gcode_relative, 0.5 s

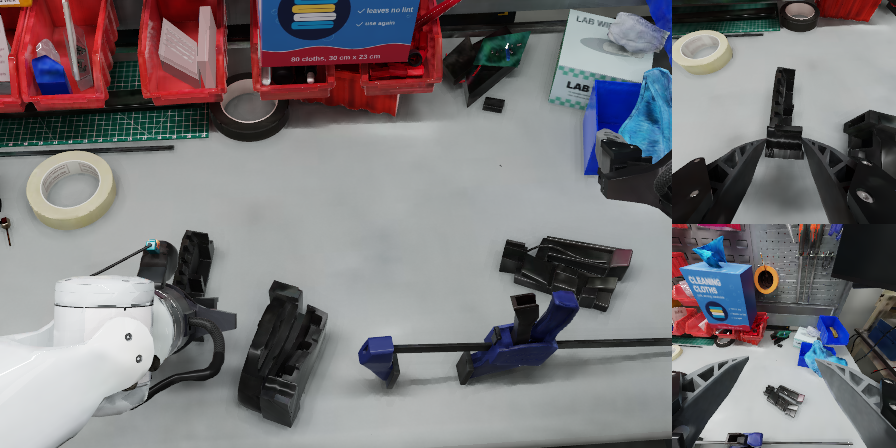R 588 -319 342, 90 4 -44, 4 -100 0, 76. L 610 126 44, 58 -5 -82, -8 -100 0, 40. Camera 90 -16 901, 60 -3 -80, -6 -100 0

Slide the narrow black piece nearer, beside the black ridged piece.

T2 G91 G1 X-22.0 Y-4.7 Z11.0 A0.1 B0.0 C-0.9 S0.0
